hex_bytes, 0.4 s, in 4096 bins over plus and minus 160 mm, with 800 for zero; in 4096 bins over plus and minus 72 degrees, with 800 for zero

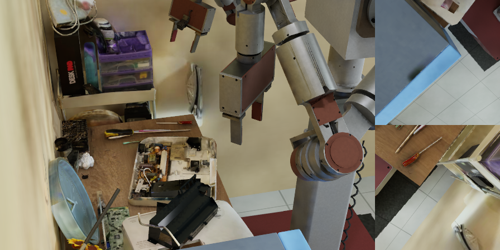R -15 848 1753, -25 96 -9, -76 -14 63, 84. L 121 636 935, 4 100 3, 52 -5 85, 84. Base. Camera 1158, 0 56 83, 100 0 0

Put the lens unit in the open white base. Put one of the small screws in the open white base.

8008008008008008000008008008008008008000008FB7C6800
